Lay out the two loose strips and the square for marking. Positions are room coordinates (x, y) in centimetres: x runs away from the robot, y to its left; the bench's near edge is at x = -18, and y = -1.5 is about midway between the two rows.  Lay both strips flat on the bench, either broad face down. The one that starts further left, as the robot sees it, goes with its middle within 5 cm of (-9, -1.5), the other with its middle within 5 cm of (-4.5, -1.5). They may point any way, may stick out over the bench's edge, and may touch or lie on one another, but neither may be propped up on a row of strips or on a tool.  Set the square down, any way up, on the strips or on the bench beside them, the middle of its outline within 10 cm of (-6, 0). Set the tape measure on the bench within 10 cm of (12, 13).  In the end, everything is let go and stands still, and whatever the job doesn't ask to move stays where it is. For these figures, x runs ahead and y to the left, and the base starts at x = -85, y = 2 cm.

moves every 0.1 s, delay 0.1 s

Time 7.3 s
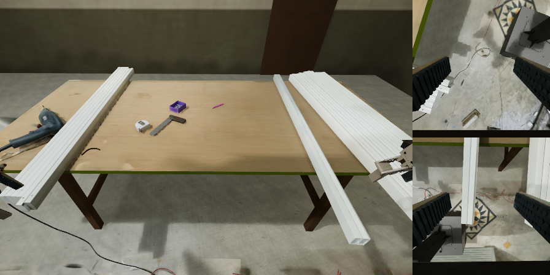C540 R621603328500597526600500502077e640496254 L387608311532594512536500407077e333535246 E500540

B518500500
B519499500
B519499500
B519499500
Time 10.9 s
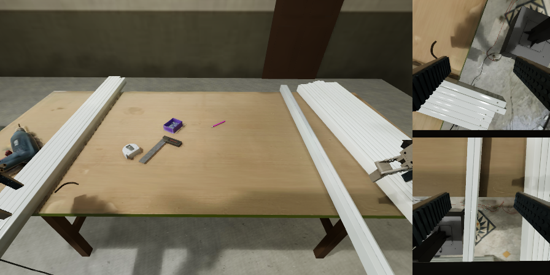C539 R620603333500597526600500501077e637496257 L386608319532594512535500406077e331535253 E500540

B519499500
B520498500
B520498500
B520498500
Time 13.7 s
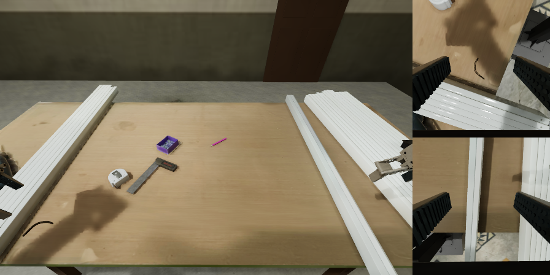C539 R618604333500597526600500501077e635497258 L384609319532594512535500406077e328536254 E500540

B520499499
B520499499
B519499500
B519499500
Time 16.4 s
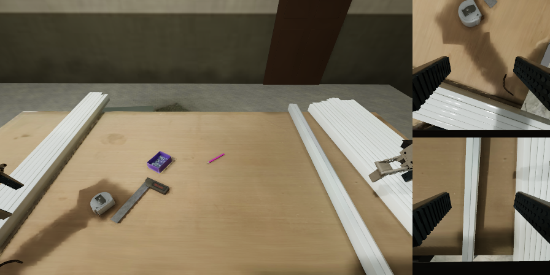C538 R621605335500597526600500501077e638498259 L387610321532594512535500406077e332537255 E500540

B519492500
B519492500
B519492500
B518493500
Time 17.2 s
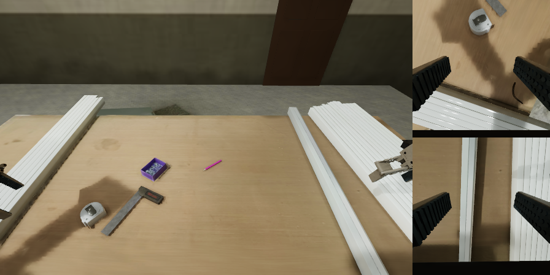C540 R619601332500597526600500501077e637494256 L385606319532594512535500406077e330533253 E500540

B509496500
B505498500
hold
hold
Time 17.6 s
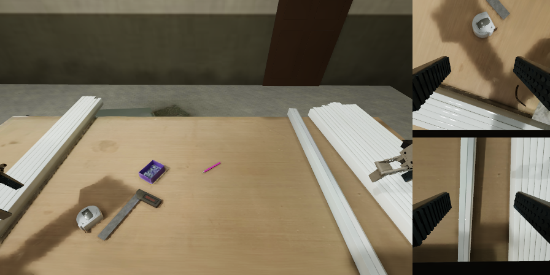C540 R619605332500597526600500500077e636498256 L385610319532594512534500406077e330536255 E500540

hold
L499500502e501499502
L498501506499502502500e506494508
L498501511499504505500e513488516
L500501517499505507500e519484522
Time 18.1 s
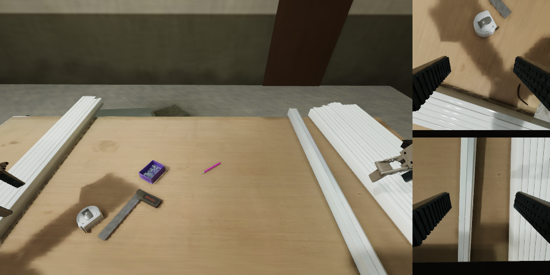C540 R619605332500597526600500500077e636498256 L384610322529595510532501405077e334533259 E500540

L503502522498507508500e527482529
L507504525498509509500e534483534
L515505528499510509500e541486537
L524508530499513509500e548491539
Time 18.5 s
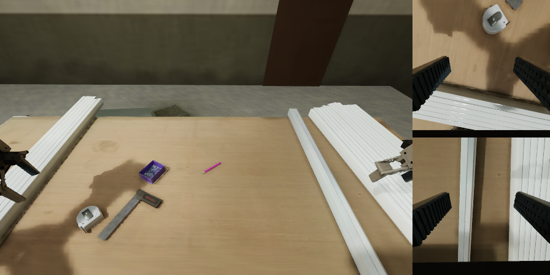C540 R619605332500596526600500500077e636498256 L388611334517598505519502402077e349527273 E500540

L534511530499515509500e555497540
L544515527499516507500e559503538
L553519523499518505500e562510534
L560522517499519504500e563516529
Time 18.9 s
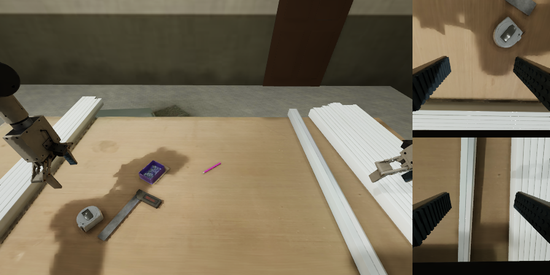C540 R619605332500596526600500500077e636498256 L407617346507600501493502400077e373528288 E500540

L565524510499519503500e562520522
L566525504499518502500e559522516
L564525497499516500500e553523509
L558523492499515499500e544521504
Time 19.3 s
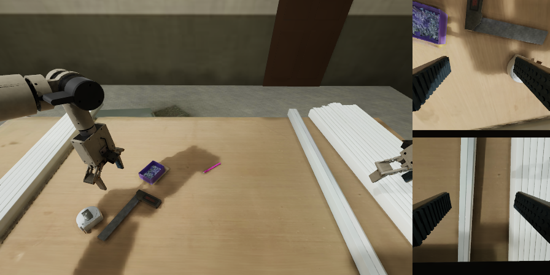C540 R619605332500596526600500500077e636498256 L436627348505600499466500406077e398536296 E500540

L548518491499513499500e537518501
L536514491499509499500e527514499
L521508494500505499500e514508499
L507503498e504502500
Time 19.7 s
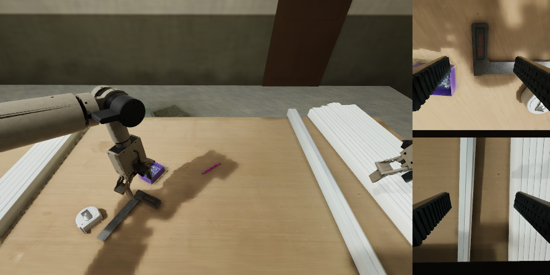C540 R619605332500596526600500500077e636498256 L452633345506600497453500412077e411542297 E500540

hold
hold
hold
hold
L500504500499499500470
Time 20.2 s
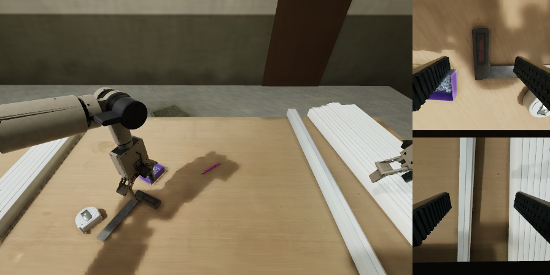C540 R619605332500596526600500500077e636498256 L452634345506600497452500412077e411543297 E500540

L500509500499499500470
L499511500500499500479
L499511500
L499510500
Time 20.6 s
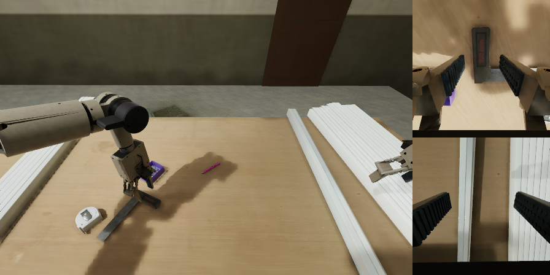C540 R619605332500596526600500500077e636498256 L452638345506600497454500411046e411545297 E500540

L499510500
L499511500500499500500
L499511500
L499508500
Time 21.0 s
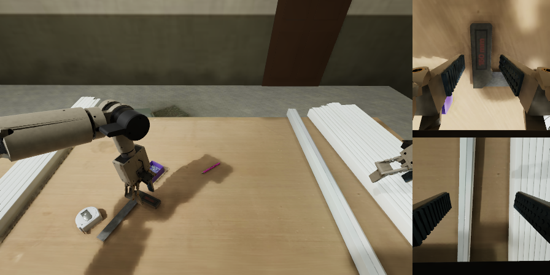C540 R619605332500596526600500500077e636498256 L452642345506600497454500411046e411547297 E500540

L500507500
L500506500
L500505500
L500504500
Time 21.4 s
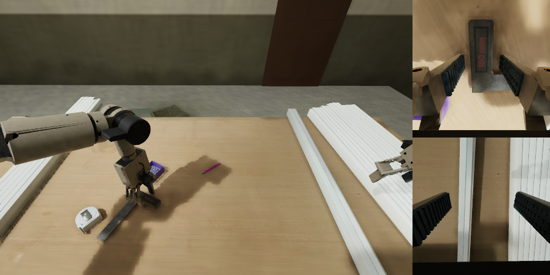C540 R619605332500596526600500500077e636498256 L451645345506600497454500411046e411549298 E500540

L500503500
L499502500500499500460
L499500500500499500460
L500500500500500500466
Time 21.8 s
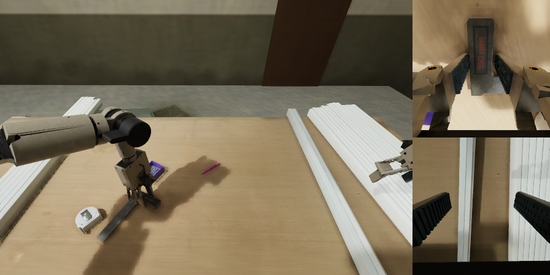C540 R619605332500596526600500500077e636498256 L451645345506600496455500411029e411549298 E500540

L501500501500500500473
L500498500500500500472
L500499500500500500472
L500496500
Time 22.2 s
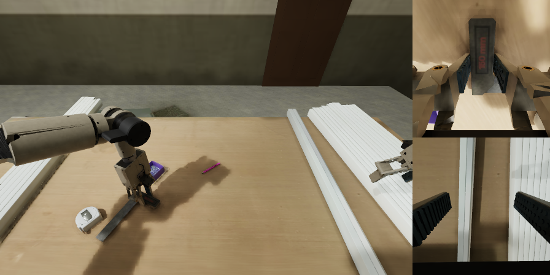C540 R619605332500596526600500500077e636498256 L451645345506600497455500411029e411548298 E500540

L500493500
L500487500
L500482500
L500471501
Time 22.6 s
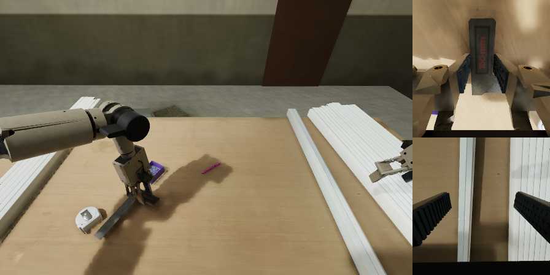C540 R619605332500596526600500500077e636498256 L451640345506600496455500411029e411546297 E500540

L500462501
L501478501
L501496501
hold
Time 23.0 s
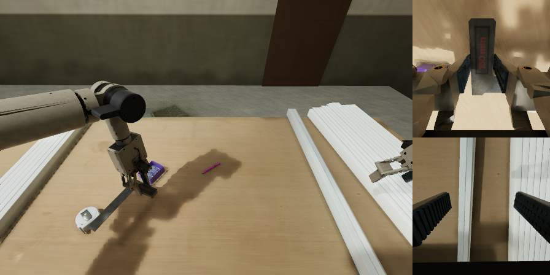C540 R619605332500596526600500500077e636498256 L451630345506600497455500411029e410541296 E500540

hold
L494497501e496498500
L476490502500499502490e484490500
L455480502500498503490e468481499
L439472499499497503490e454473495
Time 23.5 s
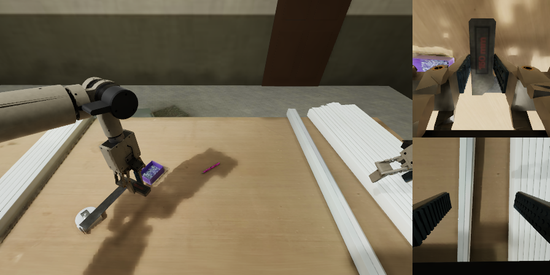C540 R622602334500596526600500500077e639495259 L443623347504600496456498410029e405533297 E500540

L429466492499497502490e444470489
L427464484500497501490e435469481
L430465475e434473473
L437469468500500499490e435479467
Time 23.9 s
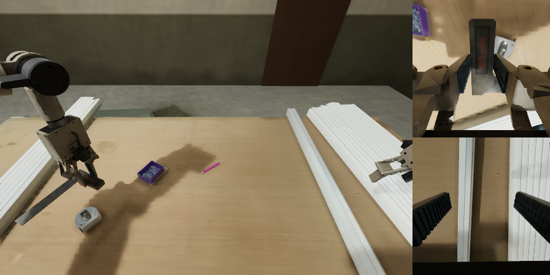C540 R622602335500597526600500501077e639495259 L412608340501600495459496409029e380522289 E500540

L447475466500501498490e440487464
L458482466501502497490e448494464
L470487470502502496490e456499467
L480492477501502497490e469503475
